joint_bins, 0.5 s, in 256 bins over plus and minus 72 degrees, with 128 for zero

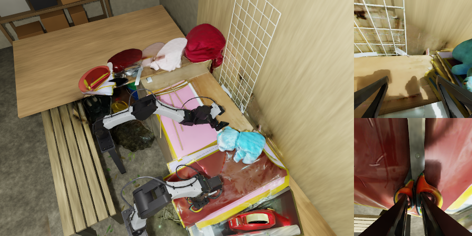R joints -2 106 65 -49 0 -8, 313 -289 27, -1 0 -100, 11 -99 0, 28. L joints -22 153 116 18 -13 -9, 674 53 72, 94 -12 -32, -11 -99 7, 97. Camera 107 -501 1195, 24 50 -83, 90 -43 0

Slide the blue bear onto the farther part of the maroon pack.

128 128 128 128 128 117 0 125 141 156 115 135 130 255
